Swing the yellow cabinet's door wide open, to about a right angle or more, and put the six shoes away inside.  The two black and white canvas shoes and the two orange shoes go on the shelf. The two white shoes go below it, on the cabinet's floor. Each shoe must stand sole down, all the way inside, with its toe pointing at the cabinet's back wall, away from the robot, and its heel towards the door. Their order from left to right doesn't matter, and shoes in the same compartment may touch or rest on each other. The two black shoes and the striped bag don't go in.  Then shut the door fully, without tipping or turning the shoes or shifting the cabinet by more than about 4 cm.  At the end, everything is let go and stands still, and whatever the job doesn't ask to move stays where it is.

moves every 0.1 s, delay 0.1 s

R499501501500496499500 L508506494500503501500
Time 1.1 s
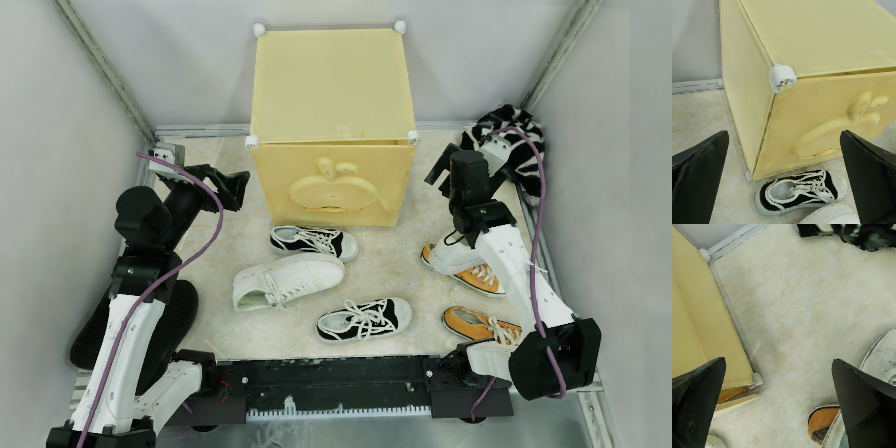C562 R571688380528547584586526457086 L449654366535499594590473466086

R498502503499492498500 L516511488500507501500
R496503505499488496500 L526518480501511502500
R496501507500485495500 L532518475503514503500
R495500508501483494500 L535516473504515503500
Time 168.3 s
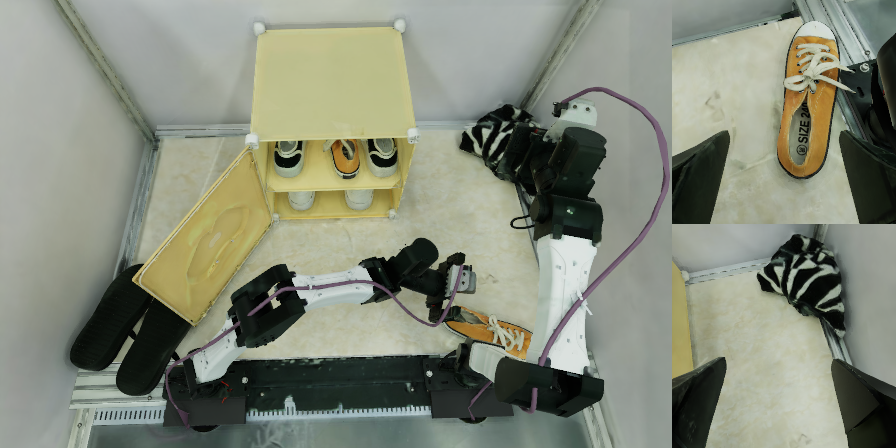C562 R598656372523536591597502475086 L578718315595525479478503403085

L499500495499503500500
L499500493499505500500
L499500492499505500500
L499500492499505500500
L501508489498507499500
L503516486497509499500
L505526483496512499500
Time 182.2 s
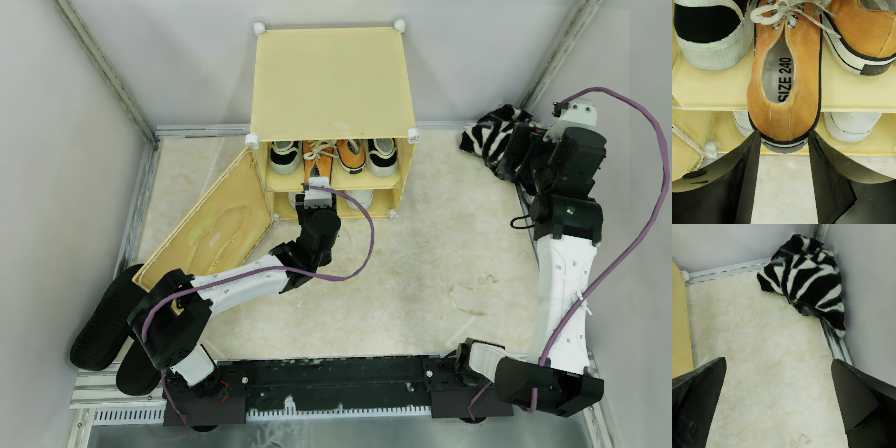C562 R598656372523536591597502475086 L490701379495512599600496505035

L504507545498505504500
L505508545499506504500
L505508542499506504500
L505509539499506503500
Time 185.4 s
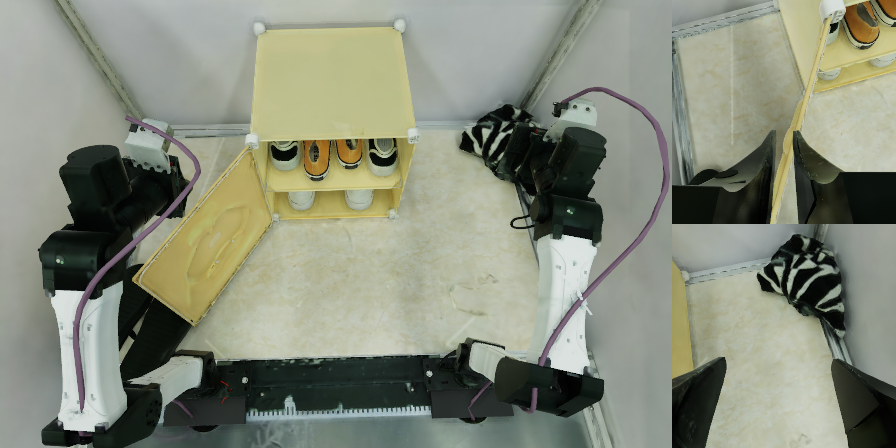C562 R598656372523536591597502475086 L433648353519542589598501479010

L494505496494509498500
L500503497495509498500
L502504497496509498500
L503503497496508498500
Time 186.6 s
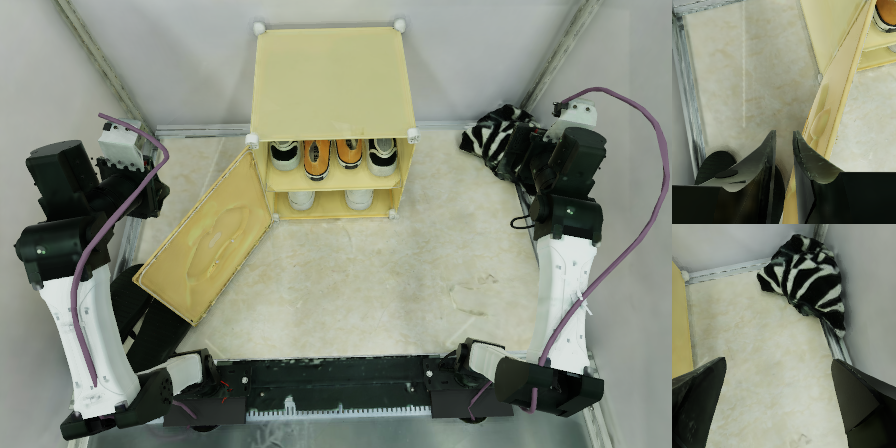C562 R598656372523536591597502475086 L423650352516548586598500482010

L509501499498508497500
L509501499498507497500
L509500499498507497500
L509500499498507497500
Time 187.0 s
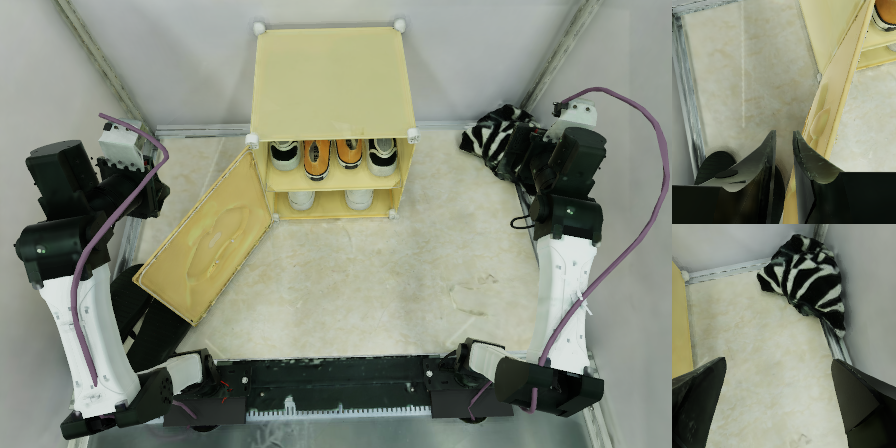C562 R598656372523536591597502475086 L423650352517549586598500481010

L509500498499507497500
L509501499498507497500
L508501499498507497500
L509501499499507497500
L509501498499507497500
L508512499498507497500
L507523499498507497500
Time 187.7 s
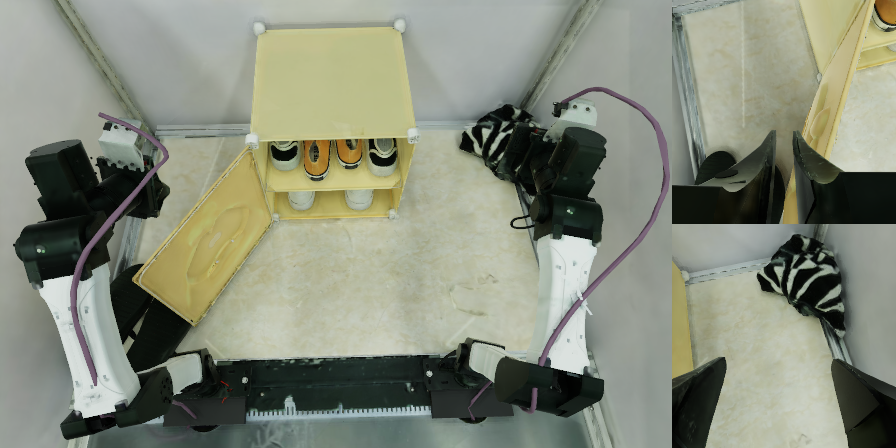C562 R598656372523536591597502475086 L423650352517549586598500481010

L508537499499507497500
L509543499500507498500
L509530502502507498500
L520516496504508498500
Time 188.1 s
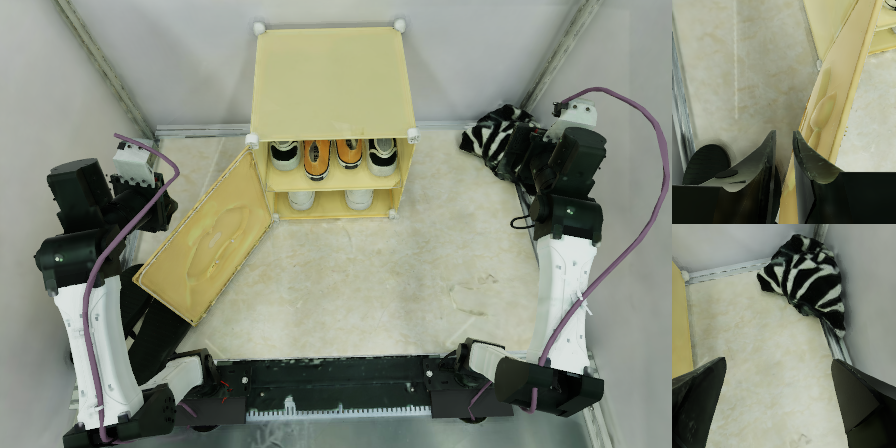C562 R598656372523536591597502475086 L423663350517552584598498481010

L531507491505509498500
L536508486503508497500
L541508480501508496500
L540508481500505496500
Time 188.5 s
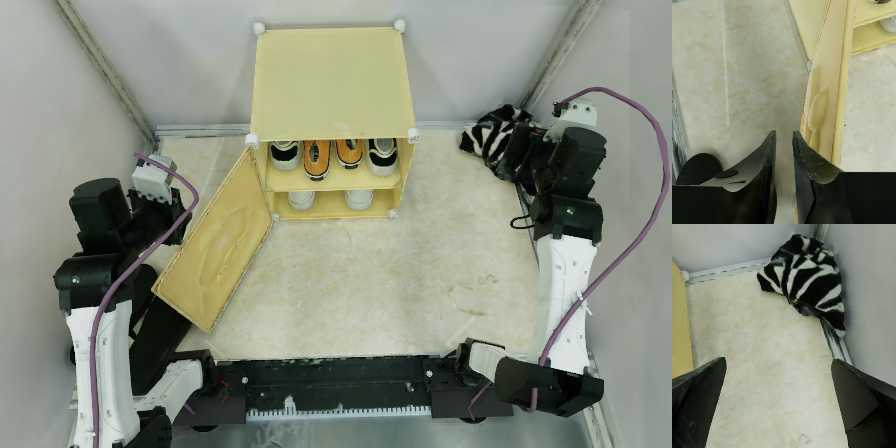C562 R598656372523536591597502475086 L430665347521548585597501476010

L538509484499504496500
L540509485499504496500
L538507487500503496500
L537507490500502497500
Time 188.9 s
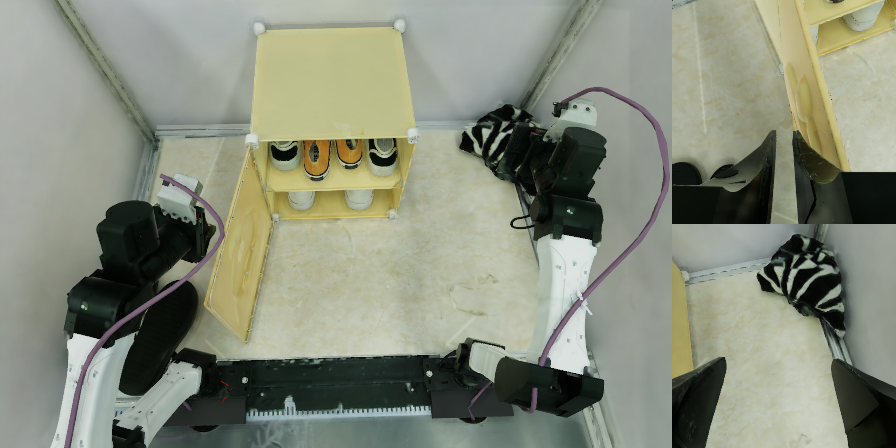C562 R598656372523536591597502475086 L444665339530543585594500467010

L539506492500502497500
L539505496501501497500
L538505498
L541506503500501498500
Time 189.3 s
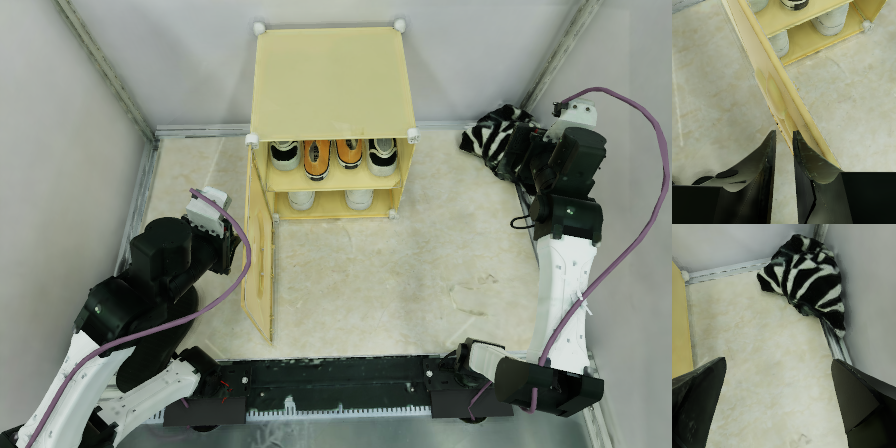C562 R598656372523536591597502475086 L457664335536539584592499461010

L544507507500501499500
L544508509500502499500
L546508511501503499500
L547507513501504498500
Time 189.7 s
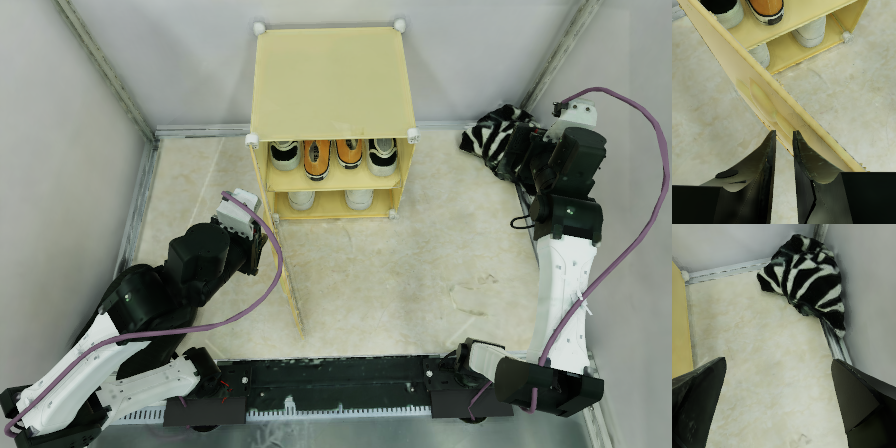C562 R598656372523536591597502475086 L468664335539537584591499458010

L545506513501504498500
L547505516501505498500
L549505518501506498500
L547503518501507498500
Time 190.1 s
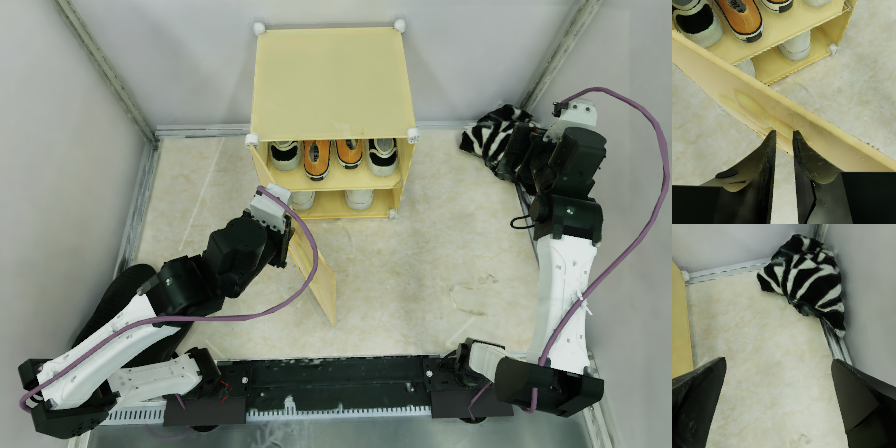C562 R598656372523536591597502475086 L481667340541535584590500456010

L546498521503508497500
L546492523504509496500
L545488523504510496500
L545488527504511496500
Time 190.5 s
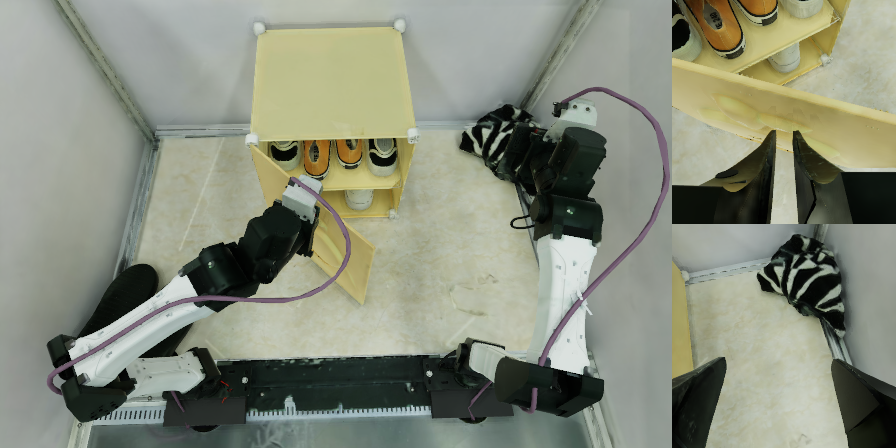C562 R598656372523536591597502475086 L493670347543534584589500455010

L543489531504512496500
L538491532504511496500
L537491534504512497500
L537491535504512497500
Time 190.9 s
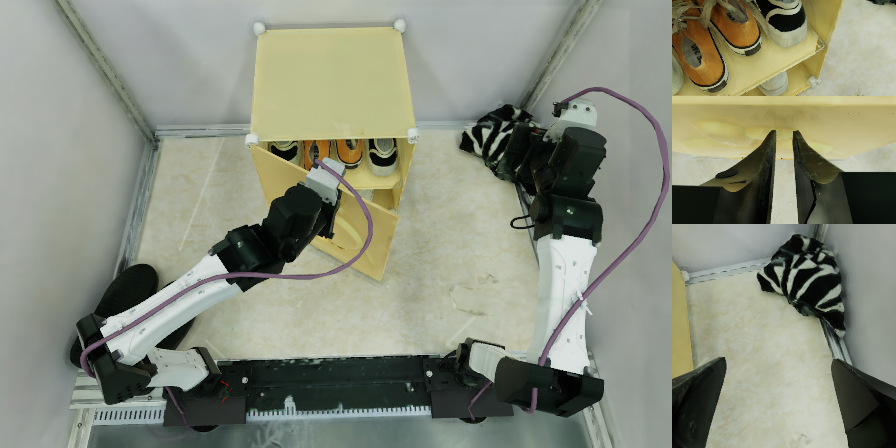C562 R598656372523536591597502475086 L502669355546531583587499452010

L533489531504512497500
L529491533504512497500
L527492533504512497500
L526491536504512497500
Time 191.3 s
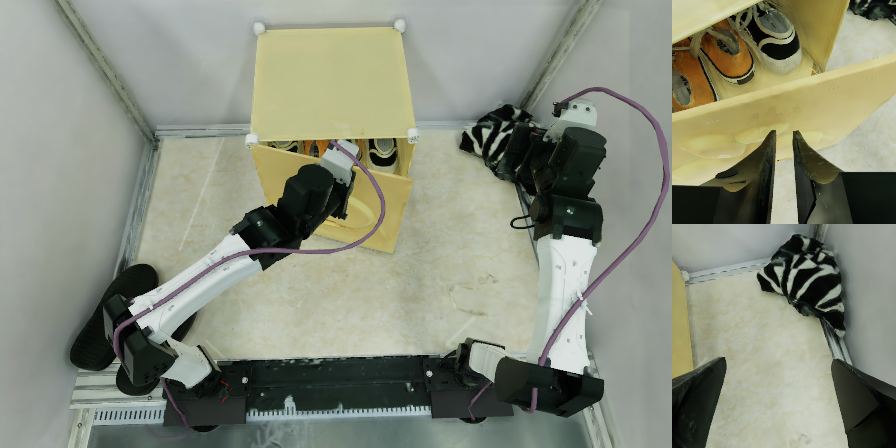C562 R598656372523536591597502475086 L510669367551528582585498448010

L525492538504512497500
L521494530503512498500
L517495522503511499500
L514494515503510499500
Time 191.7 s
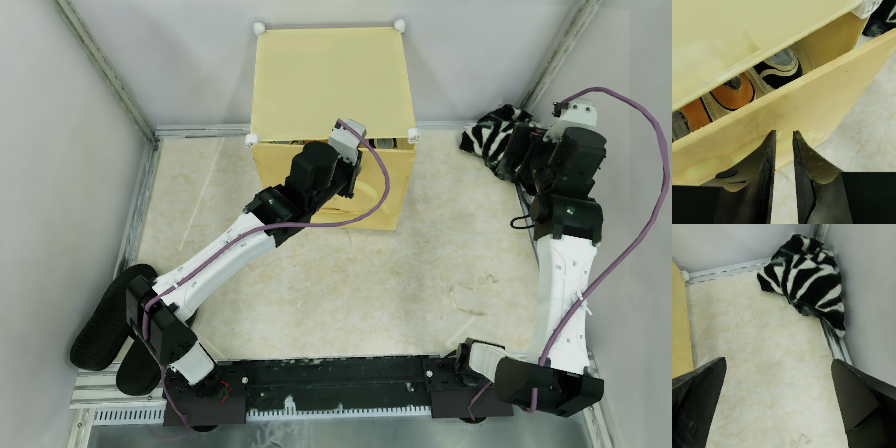C562 R598656372523536591597502475086 L514669378554525580583497445010

L513492513503510499500
L512493514503509499500
L510495516502508500500
L509497512502508500500
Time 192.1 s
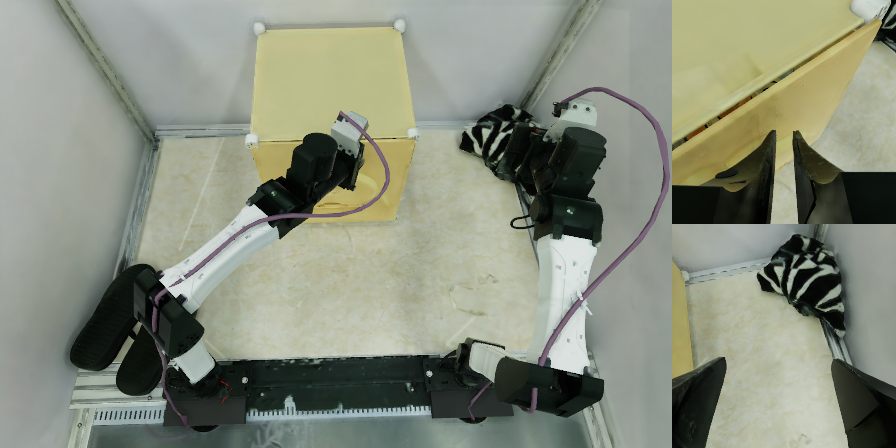C562 R598656372523536591597502475086 L516668382557523579582497442010

L508498508501508500500
L506499506501506500500
L505498506501505500500
L505498506502505501500
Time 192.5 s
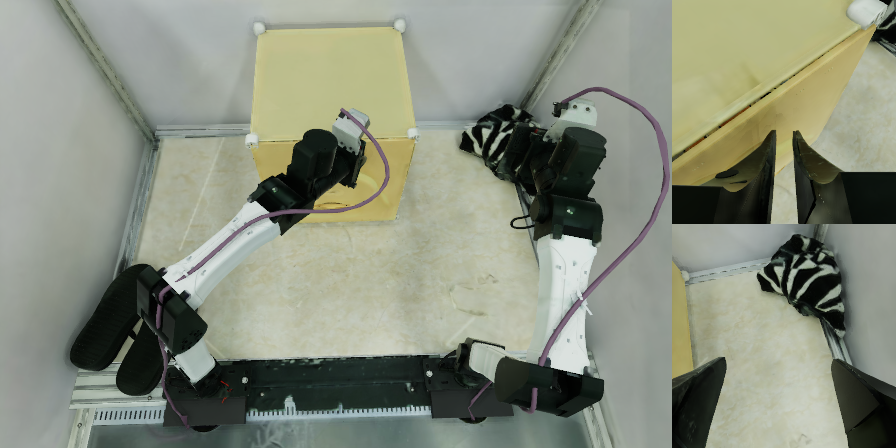C562 R598656372523536591597502475086 L517668382559523577580497440010

L505498507502505501500
L500495498502505501514
L496491489501505500514
L490486477501504501537
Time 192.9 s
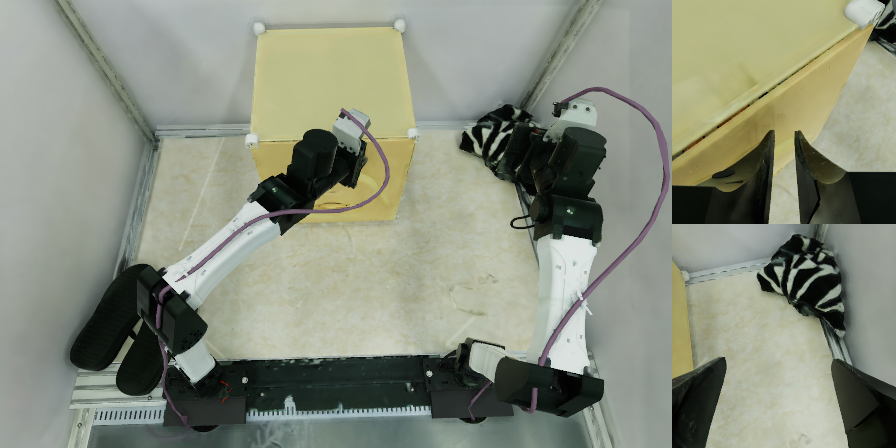C562 R598656372523536591597502475086 L518668382559523577580497440013

L480481468502503501528
L479479463502503501520
L481481464501503501527
L488490467500504502526
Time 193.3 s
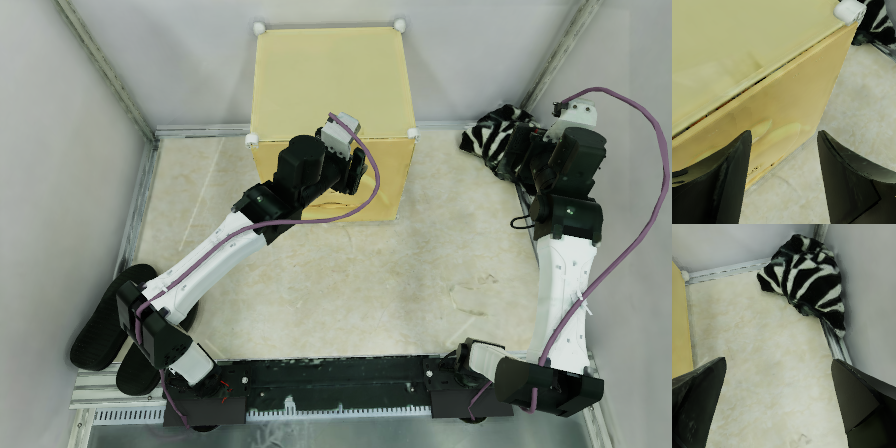C562 R598656372523536591597502475086 L512661375559519578580496440053

L492503472497504504518
L493511477496504506500
L495511481496504505500
L497510484496504505500
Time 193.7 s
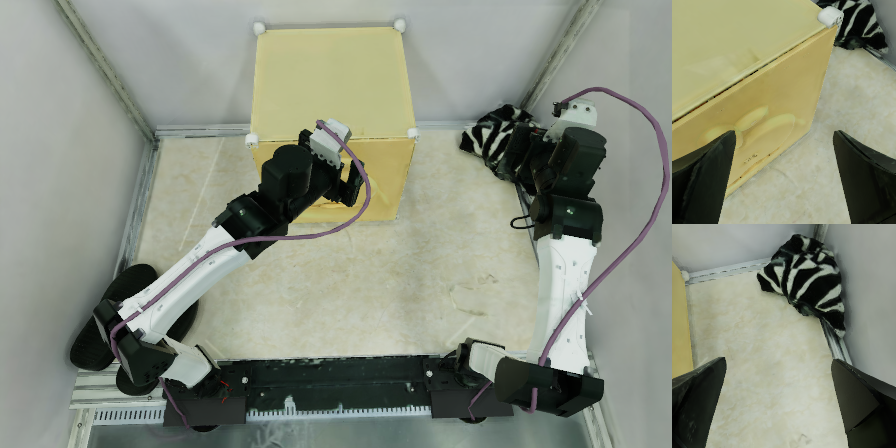C562 R598656372523536591597502475086 L509656368560517578580497440075

L497508485497504504511
L498507485497504504511
L498506485497505503508
L498506485497505503500
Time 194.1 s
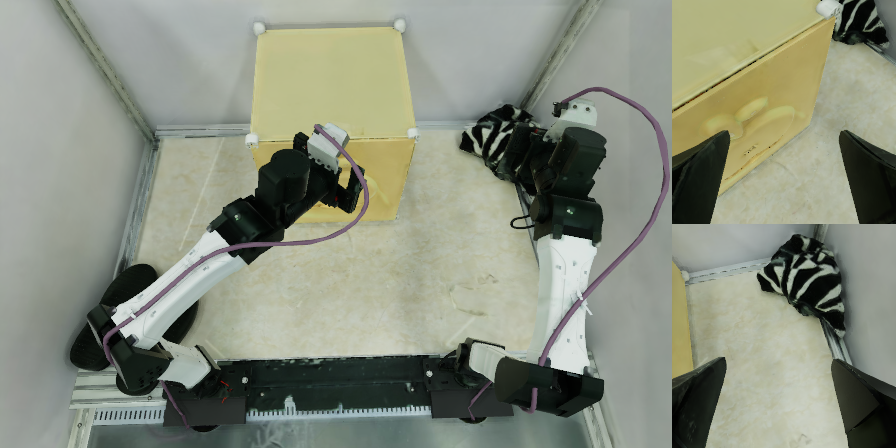C562 R598656372523536591597502475086 L508655365559519579580498440085

L498506485497505503500
L500508487497505503500
L501510489497505503500
L502511492497504503500
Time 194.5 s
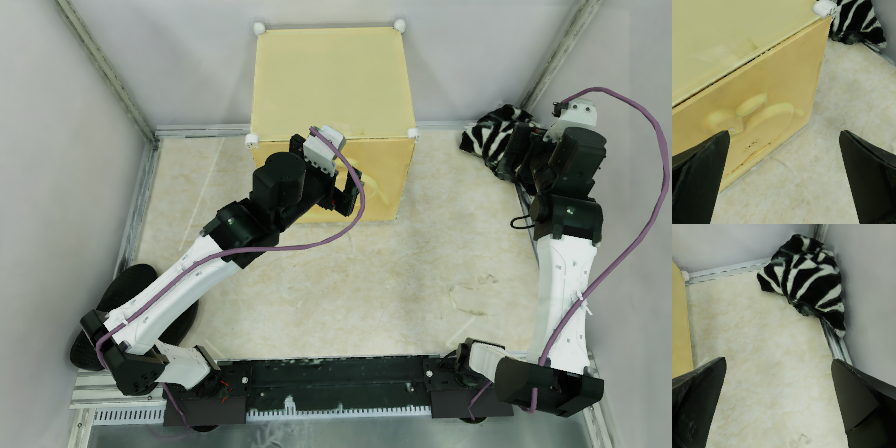C562 R598656372523536591597502475086 L506654363559518578580498440085

L503512493497504503500
L503511493497504503500
L503510493497505503500
L503510493497505503500
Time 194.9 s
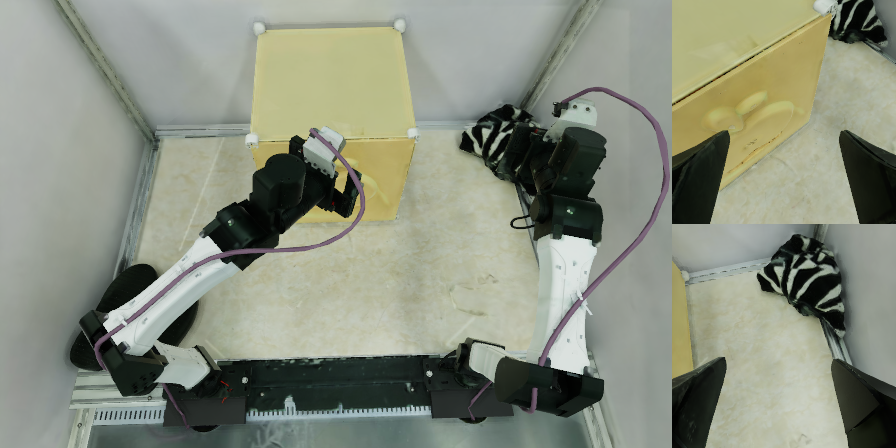C562 R598656372523536591597502475086 L506654363559519579580498440085

L503510493497505503500
L503509493497505503500
L503509493497505503500
L503509493497505503500
L503509494497505502500
L503508494497505502500
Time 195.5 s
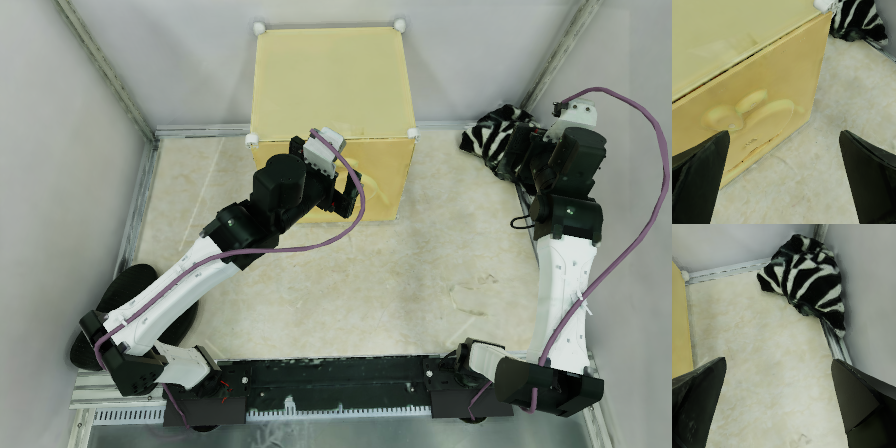C562 R598656372523536591597502475086 L506655362559519579580498440085

L504507494498505502500
L503507494498504502500
L503506495498504502500
L503506495498504502500
L504506494498505501500
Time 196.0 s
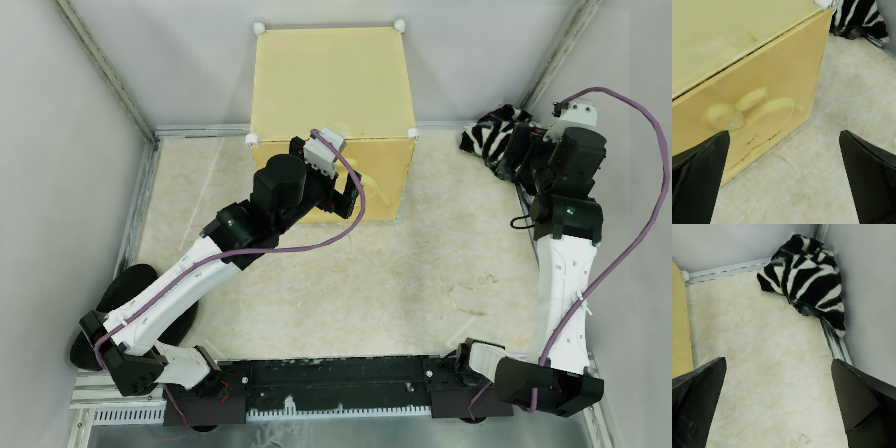C562 R598656372523536591597502475086 L506655362559520578580498440085

L504505494498505501500
L504505494498505501500
L504505495498505501500
L504505495498504501500
L504505495498504501500
L504505495498504501500
L504505495498505501500
L504505494498505501500
L504505495499504501500
L503504496499504501500
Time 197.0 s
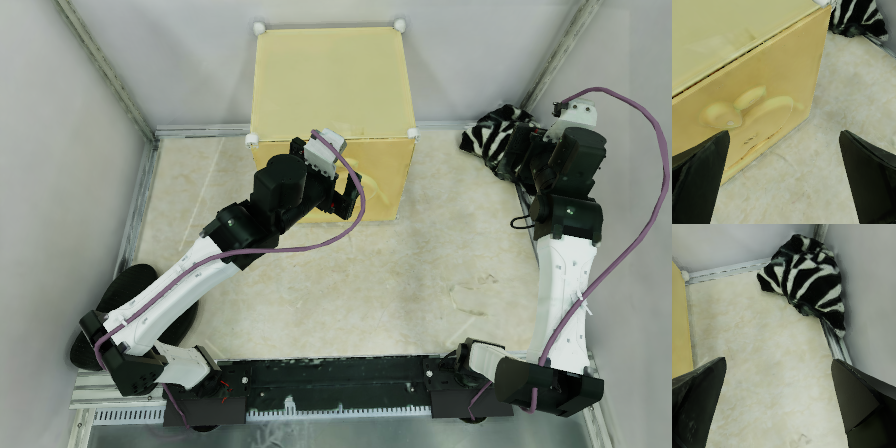C562 R598656372523536591597502475086 L506656362559521578580498440085

L503504496499504501500
L503504496499504501500
L503504496499503501500
L503504496499503501500
L502504497499503501500
L502504497499503501500
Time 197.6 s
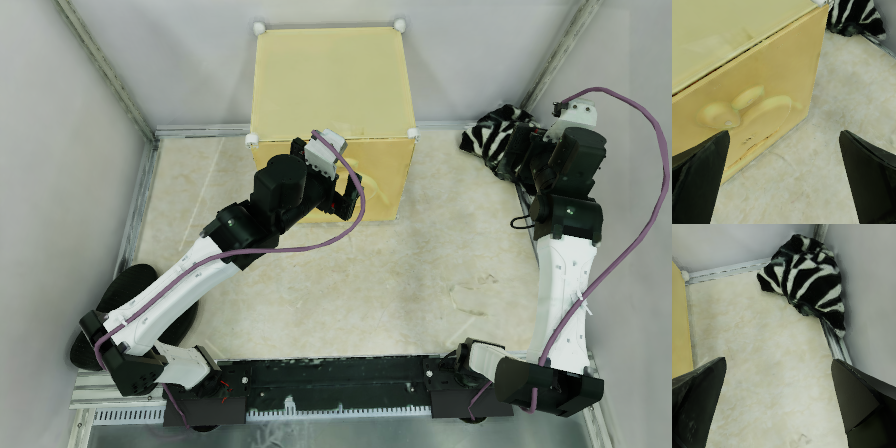C562 R598656372523536591597502475086 L506656362560521577579498439085

done
